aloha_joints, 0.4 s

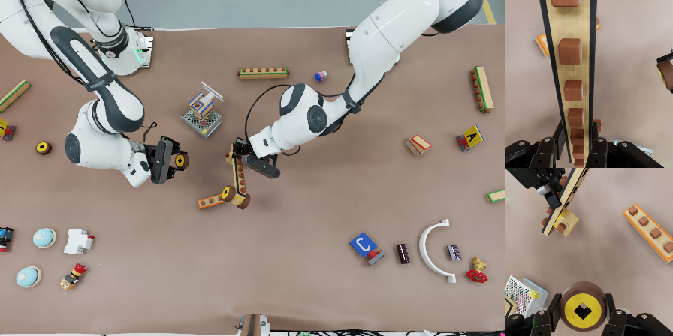R joints -16 26 37 -119 28 134 -73, 492 -219 114, -24 52 -82, 90 -20 -39, 52. L joints -13 40 -37 -109 -24 164 -2, 472 -30 99, -4 -61 -79, -22 -77 60, 31. Camera 861 37 1038, -35 -2 -94, -1 100 -2
[-0.219, 0.701, -0.652, -1.903, -0.419, 2.857, -0.035, 0.36, -0.271, 0.459, 0.649, -2.077, 0.487, 2.339, -1.269, 0.59]

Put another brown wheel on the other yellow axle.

[-0.106, 0.792, -0.780, -1.864, -0.595, 2.868, -0.101, 0.00, -0.299, 0.524, 0.748, -2.037, 0.586, 2.338, -1.438, 0.13]
